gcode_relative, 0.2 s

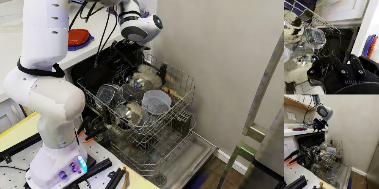R 505 228 -21, -16 66 -74, -23 70 67, 41. Camera -229 -538 711, 57 45 -68, 62 -79 -1

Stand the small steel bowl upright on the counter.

G91 G1 X9.8 Y-18.7 Z-16.7 A-0.5 B-0.4 C4.6 S40.0
